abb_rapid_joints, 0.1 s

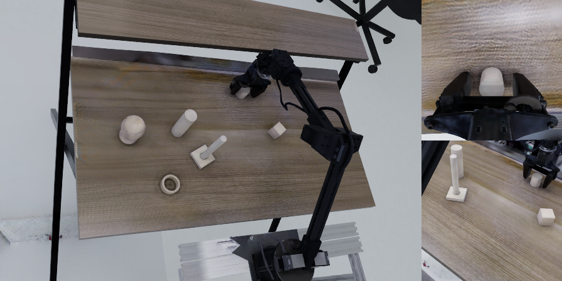R joints -5 46 -24 1 68 0, 444 -36 22, 0 0 -100, 9 100 0, 52. Camera 15 501 779, 32 -45 -83, -19 -89 41
MoveAbsJ [-5.1,45.5,-24.3,0.7,68.3,-0.3], vmax, fine, tool0;
g_MoveTo 51.8;

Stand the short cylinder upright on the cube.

MoveAbsJ [-5.2,45.8,-23.9,1.2,68.0,-0.7], vmax, fine, tool0;
g_MoveTo 11.6;
